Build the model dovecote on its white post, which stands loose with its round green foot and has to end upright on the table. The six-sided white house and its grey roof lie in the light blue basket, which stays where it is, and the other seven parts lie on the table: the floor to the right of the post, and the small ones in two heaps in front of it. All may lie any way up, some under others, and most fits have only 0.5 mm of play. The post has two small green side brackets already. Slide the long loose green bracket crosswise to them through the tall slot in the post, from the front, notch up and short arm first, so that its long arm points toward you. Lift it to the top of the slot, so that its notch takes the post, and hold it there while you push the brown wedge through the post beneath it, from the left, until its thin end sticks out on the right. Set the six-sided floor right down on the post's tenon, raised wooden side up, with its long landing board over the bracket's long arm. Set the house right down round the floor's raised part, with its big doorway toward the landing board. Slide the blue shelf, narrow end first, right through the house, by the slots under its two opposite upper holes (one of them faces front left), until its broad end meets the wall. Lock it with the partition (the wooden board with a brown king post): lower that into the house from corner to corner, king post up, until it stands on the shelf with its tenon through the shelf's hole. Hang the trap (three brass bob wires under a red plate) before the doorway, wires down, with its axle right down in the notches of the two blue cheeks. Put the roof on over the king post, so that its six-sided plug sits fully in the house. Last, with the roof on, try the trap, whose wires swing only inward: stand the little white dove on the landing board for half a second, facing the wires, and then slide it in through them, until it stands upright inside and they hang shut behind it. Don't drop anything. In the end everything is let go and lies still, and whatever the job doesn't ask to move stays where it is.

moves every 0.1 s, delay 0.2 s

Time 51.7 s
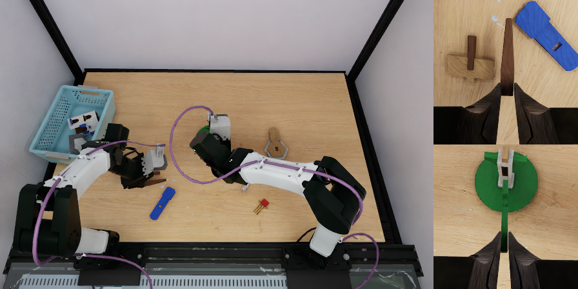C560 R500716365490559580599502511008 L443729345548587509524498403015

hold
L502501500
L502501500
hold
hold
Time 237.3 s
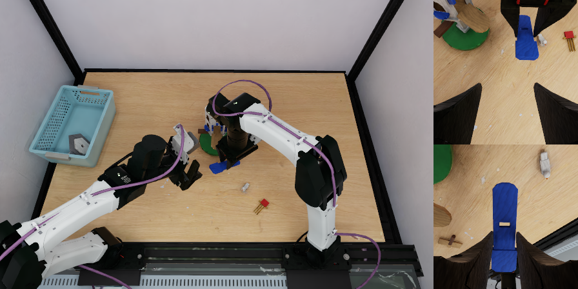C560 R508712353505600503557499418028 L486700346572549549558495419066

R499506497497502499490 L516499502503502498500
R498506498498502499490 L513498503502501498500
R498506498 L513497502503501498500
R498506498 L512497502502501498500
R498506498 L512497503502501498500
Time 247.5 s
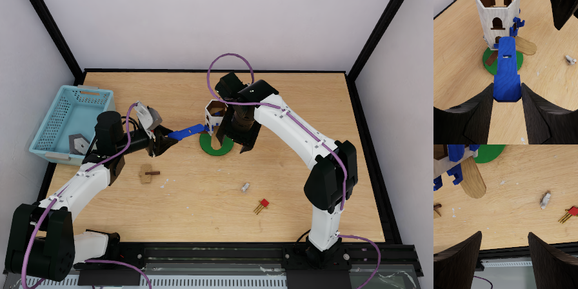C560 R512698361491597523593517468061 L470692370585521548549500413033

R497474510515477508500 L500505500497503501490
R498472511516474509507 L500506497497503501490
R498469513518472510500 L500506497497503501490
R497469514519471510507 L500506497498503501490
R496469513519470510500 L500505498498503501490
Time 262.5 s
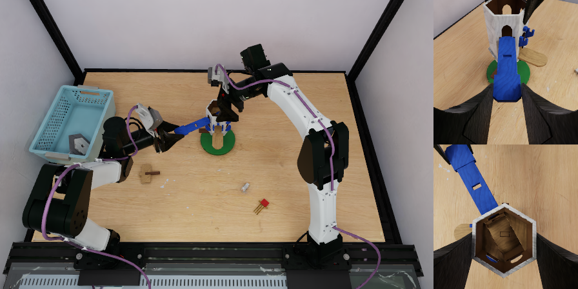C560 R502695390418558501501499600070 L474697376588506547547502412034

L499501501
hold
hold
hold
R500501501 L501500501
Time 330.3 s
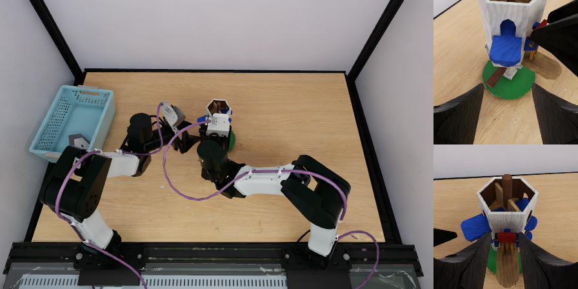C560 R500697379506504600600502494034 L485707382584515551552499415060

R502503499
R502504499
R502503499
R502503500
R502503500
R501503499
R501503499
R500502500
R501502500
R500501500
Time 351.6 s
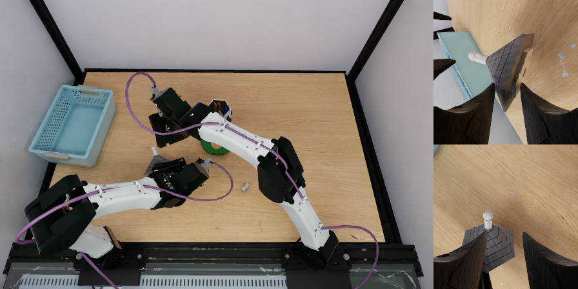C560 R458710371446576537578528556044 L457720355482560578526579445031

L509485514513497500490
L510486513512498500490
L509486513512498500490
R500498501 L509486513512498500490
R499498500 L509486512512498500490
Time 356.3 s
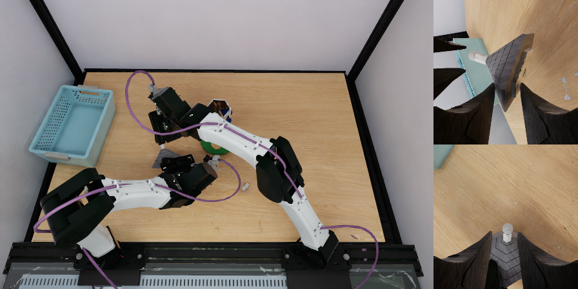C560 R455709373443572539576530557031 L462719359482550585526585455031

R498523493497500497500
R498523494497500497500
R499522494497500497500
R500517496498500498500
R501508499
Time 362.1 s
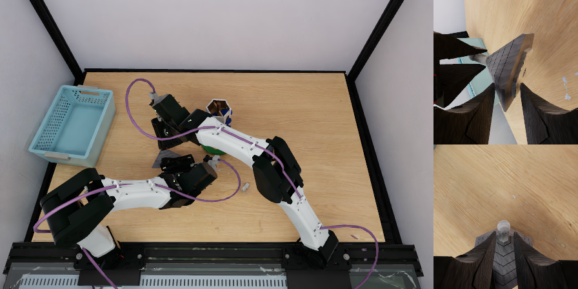C560 R456716371444575536577530556021 L462719359481550584526585455031

hold
hold
hold
hold
hold
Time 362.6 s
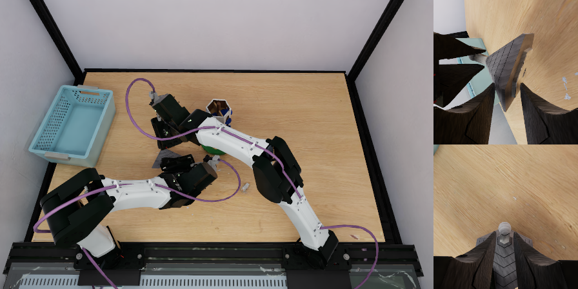C560 R455716371444574537577530557021 L462719359481550584526585455031

R500502499
R500503499
R500503499
R499502499
hold
R499500499500500500479
R499500499500500500479
R499500499500500500488
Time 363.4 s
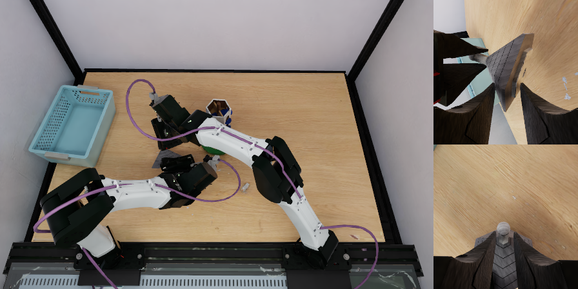C560 R455716371444574537577530556017 L462719359481550584526585455031

R499500500500500500490
R499500500500500500490
R499500500500500500490
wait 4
L500500500500499500519
L500500500500499500519
L500500500500499500518
hold
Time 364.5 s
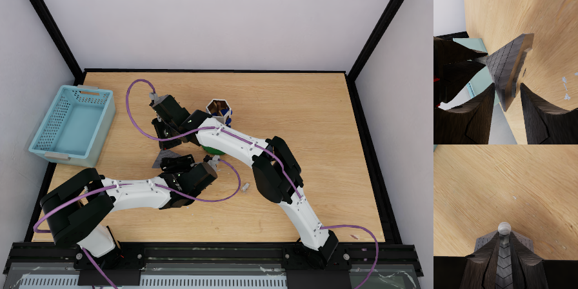C560 R455717371444574536577530557012 L462719359482550584526585455047

R499497500
R499496500
R500496500
R499496500 L503495494
R500496500 L504492488
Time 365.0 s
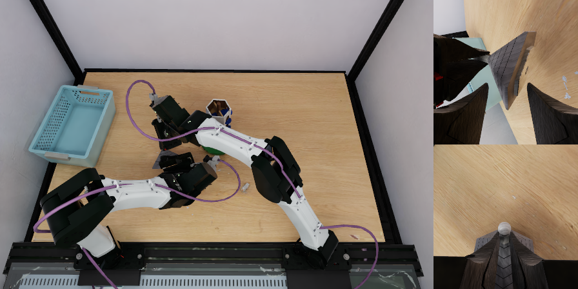C560 R455717371444575536577530556012 L462719359481551584526585455049

R499496500 L505490484
R500496500 L503491486
R499496500 L500490488501500500506
R500497500 L499489490502499500506
R500497500 L501489490502500500505
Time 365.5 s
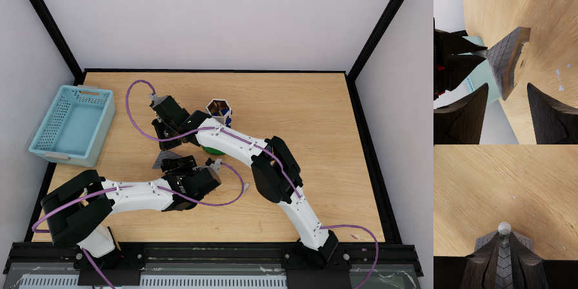C560 R455717371444575536577530556012 L463718355481551584526585454049

R499497500 L503489490
R500497500 L502489490
R500497500 L501489490
R500497500 L501490492
R500497500 L500491494
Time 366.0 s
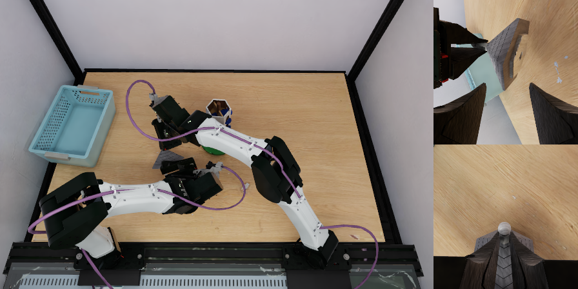C560 R455717371444575536577530556012 L464716352481551584525585454054

R500497500 L499493497
R500497500 L499493498
R500497500 L500493499
R500497500 L501493499
R500497500 L501494499
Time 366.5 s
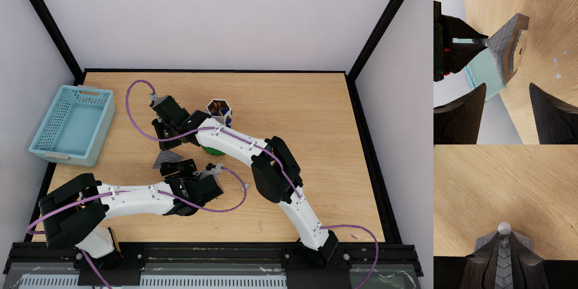C560 R455717371444575536577530556012 L464715351480551584525585454054

R500497500 L501496500
R499497500
R499497500
R499498500
hold
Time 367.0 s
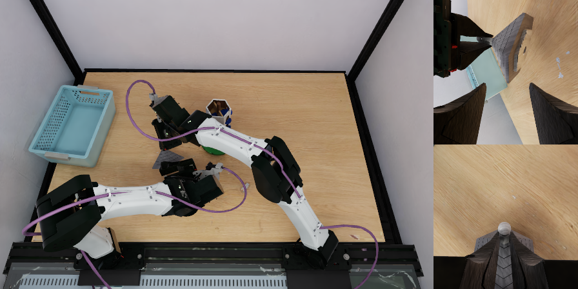C560 R455717371444575536577530556012 L464713350481550585526586455054

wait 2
R500491512504499503490
R500482525508497505490
R499474536512495508490
R500463544515495511490
R502458547517495512490
R503457542518495511490
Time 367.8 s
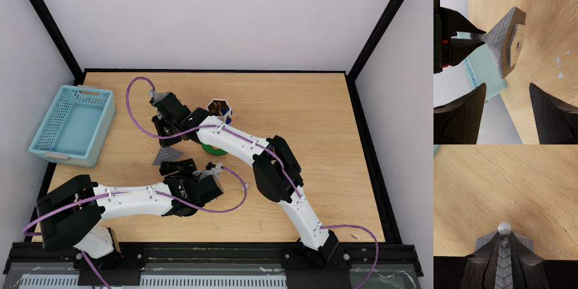C560 R456714375442572539575529559012 L464713350481550585526586455054

R503451535519495511490 L505496505502504500500
R504442530521495512490 L510492510504509500500
R505437528521496512490 L514488514506512500500
R511437525522498512490 L515487516507514500500
R516444523521500510490 L516489516507516501500
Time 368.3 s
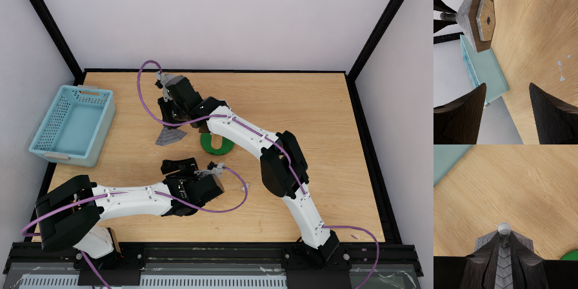C560 R458703388435559548571524566012 L466712352484548586524587456054

R519454521519501508490 L516491516507516502500
R522457518519502507490 L517491517506517501500
R525457517520504507490 L520490518506518500500
R528457515520505506490 L522490518506519500500
R532454513520508507490 L523489517506520499505
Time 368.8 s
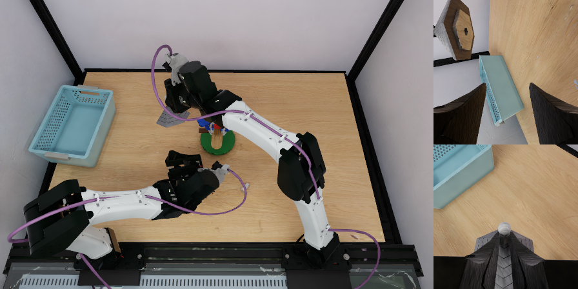C560 R464685393430542558569518571012 L471706357498539592516591462054

R535452512521510507490 L524489517506521499505
R537456511520511507490 L524488516506521499500
R541461509520512506490 L525487516507521499500
R543465507519514506490 L526487516508521499500
R545471506518515505490 L525488515508521499500
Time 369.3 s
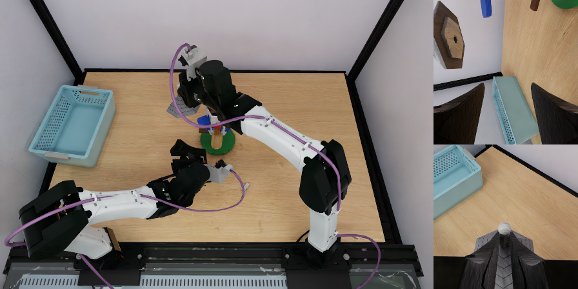C560 R474671393433527569573509568012 L477701363514533594509594466059

R546478504516516505490 L525489514507521499500
R544482504515515505490 L524492512506521500500
R541488504513515505490 L523495510506520500500
R536491505512513504490 L521497508505518500500
R527493506510511504490 L518501505504515500500
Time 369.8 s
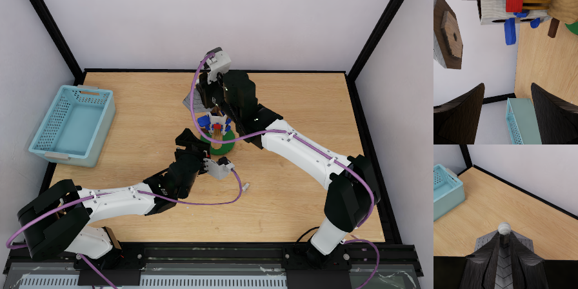C560 R490664390443513581582501557012 L483694369532524592503596474059

R522498506508509503490 L517502505503514500500
R519501507507508503490 L516501505503514500500
R517504506506507502490 L515501505503513500500
R516506506505506502490 L515500505503513499500
R513503506505505502490 L514501503503511499500
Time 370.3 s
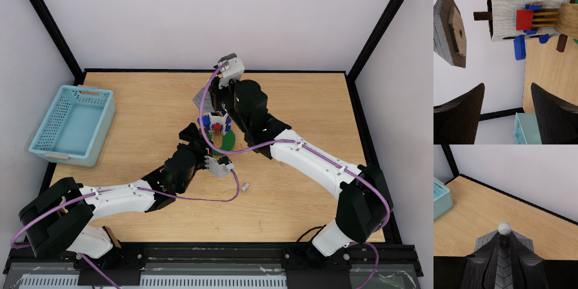C560 R496663389449507586586500551012 L486692371540521589500597477059

R513502506505505502490 L514500503503511499500
R513502506505505502490 L514499503503511499500
R515503505505506502490 L514497504503511499500
R513503505505505502490 L513498504503510498500
R511502506504504501490 L512498502503509498500
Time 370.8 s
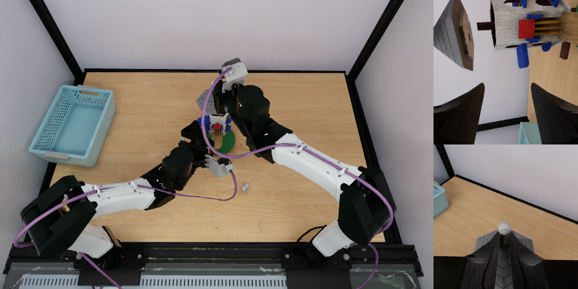C560 R498665389452505587587500548012 L489692372546520587498598479059

R509500506504504501490 L511498501502508497500
R508499506504503501490 L510497501502507497500
R508499506504503501490 L508498501502506497500
R507500506504503501490 L508498501502505498500
R507500506503503501490 L507498500502505498500
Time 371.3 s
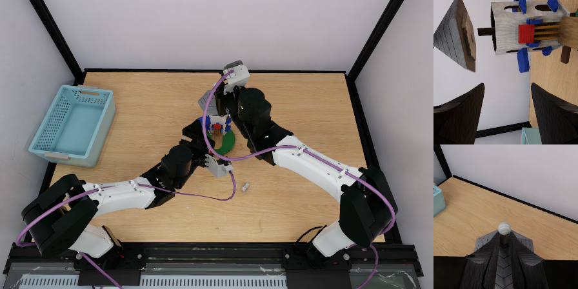C560 R500666389453504588588499547012 L490692373549519585497598480059

R504499504502502501490 L505500499501504499500
R501498502 L503500499
hold
R499502500 L499504499
R499504500 L498505499
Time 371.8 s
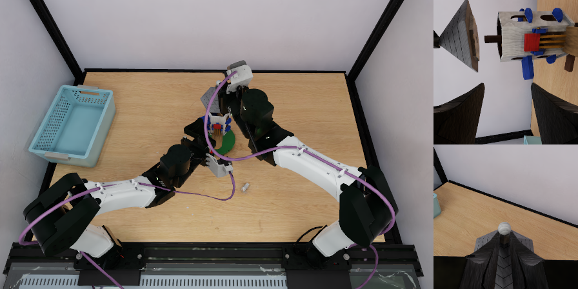C560 R502665390455501590590499545012 L492690373553516583498598482059

R499504500 L498505499
R499504500 L498505499
R499504500 L498504500
R499504500 L498504500
R499504500 L498502500
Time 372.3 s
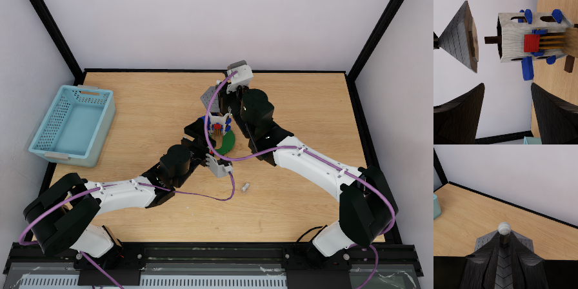C560 R502665391456500590590499544012 L492690373554516583498598482059

R499504500 L499502500
R499504500
R499504500
R499504500
R499504500 L500501500487496480500
R499503500 L500501500475493460500
R499503500 L500500500464490442500
R499503500 L501493501459488431500
R499503500 L503484501457487424500
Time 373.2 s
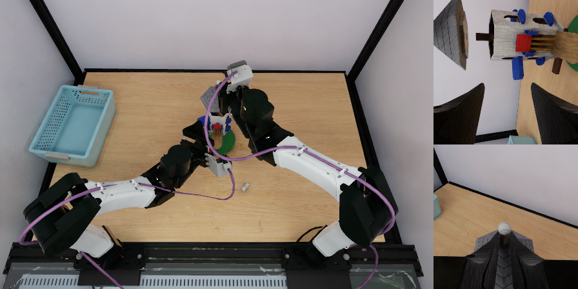C560 R502665391456500590590499544012 L491694373553519583512595470059

R499503500 L507480499457487420500
R499502500 L509483498456488419500
L511485496455489419500
L512485496455489419500
L512482496455489418500
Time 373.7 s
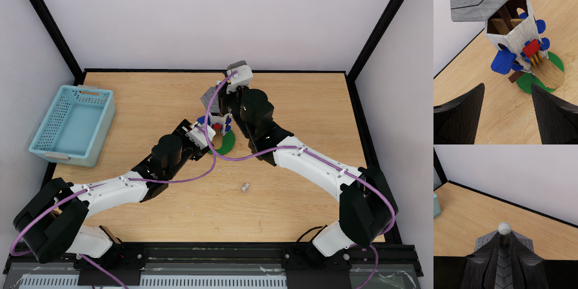C560 R502665390456501590590499544012 L488695374551519584577534446059

L512481495455489417500
L511482495455489417500
L510484494454488417500
L509484495455488417500
L509484497467492436500
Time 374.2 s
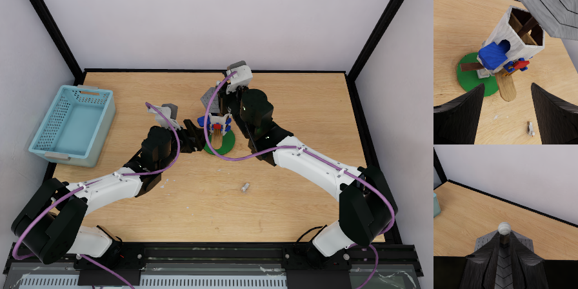C560 R502666391456501590590499544012 L488696374550519584568431475059

L507485498479495456500
L506484499490498474500
L504483500497499485500
L503486500499500490500
L503488500501501493500
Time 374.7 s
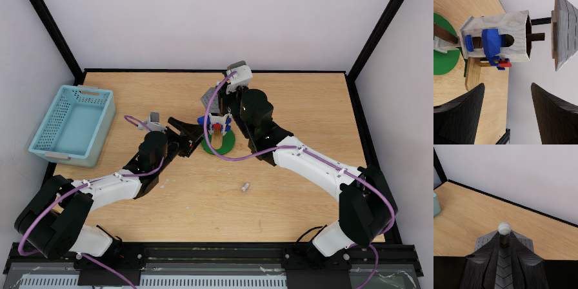C560 R502666391456501590590499544012 L490695374551519584528404505059

L503488500501501495500
L502490500502501496500
L501493500
L501494500
L500496500
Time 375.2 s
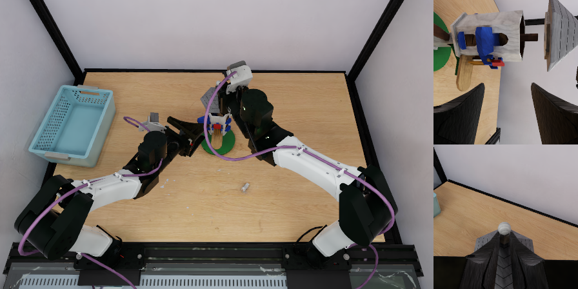C560 R502666391456501590590499544012 L491693373553517583522403506059

L499498500
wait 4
R500500500
R500501499
R500502499501500501490
R500503499
R499503498502500501490
